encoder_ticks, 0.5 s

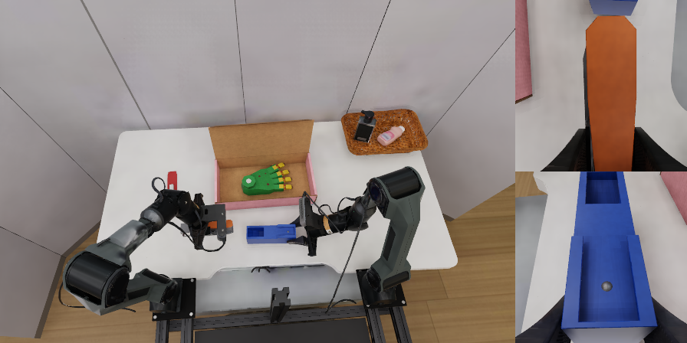R joints 17 111 -18 -70 -52 3, 165 -74 55, 2 81 -59, 100 -5 -2, 45. L joints -24 77 -35 -15 49 72, 174 182 130, 2 -22 -98, -100 -5 -1, 31. Camera -147 23 1051, 48 0 -88, -4 -100 -2
2242,3312,1838,1252,1462,2080,45,1779,2921,1645,1881,2608,2871,31

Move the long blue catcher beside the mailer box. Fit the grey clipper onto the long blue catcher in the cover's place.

2247,3401,1824,1296,1414,1977,0,1768,2925,1642,1881,2611,2878,0
